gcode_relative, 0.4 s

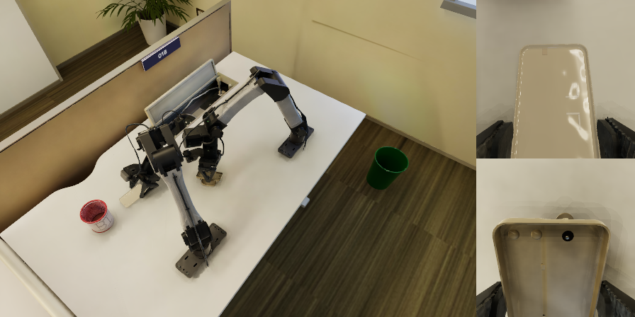R 172 66 34, -20 33 -92, 42 -82 -38, 52. L 358 285 16, 5 72 -69, 99 -10 -3, 54. Camera -343 553 1095, 36 -47 -81, -79 -61 0

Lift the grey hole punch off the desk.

T1 G91 G1 X0.3 Y-0.1 Z0.1 A0.0 B0.0 C0.0 S40.3
T2 G91 G1 X0.3 Y0.1 Z0.0 A0.1 B0.1 C-0.2 S81.1
